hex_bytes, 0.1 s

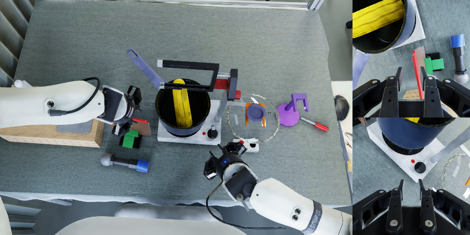R 121 867 221, -15 81 57, 77 -27 59, 29. L -117 792 308, 16 96 23, -36 28 -89, 33. Camera 988, 0 93 36, 100 0 0

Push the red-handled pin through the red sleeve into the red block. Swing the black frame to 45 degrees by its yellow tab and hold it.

7C88767FA7F27F47C6A918117F47FB8598498359C5
